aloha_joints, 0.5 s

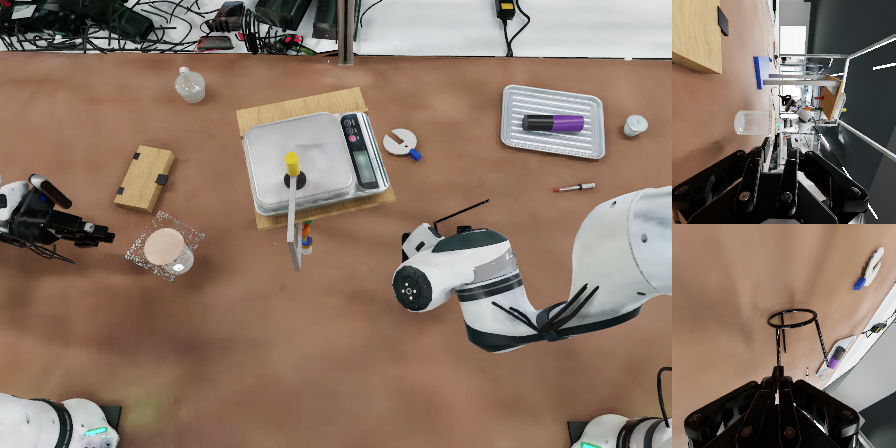R joints 16 15 36 -139 -64 119 16, 375 -274 89, 46 -49 -74, 87 7 49, 5. L joints -4 47 36 -120 -66 59 84, 383 500 120, -10 -99 0, 2 0 100, 31. Camera 3 0 1023, 42 2 -91, 3 -100 -1
[-0.062, 0.820, 0.632, -2.102, -1.155, 1.037, 1.470, 0.35, 0.283, 0.263, 0.631, -2.418, -1.112, 2.084, 0.276, 0.05]

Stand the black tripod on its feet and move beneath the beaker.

[-0.065, 0.800, 0.634, -2.116, -1.156, 1.042, 1.485, 0.34, 0.282, 0.284, 0.629, -2.410, -1.113, 2.096, 0.280, 0.00]
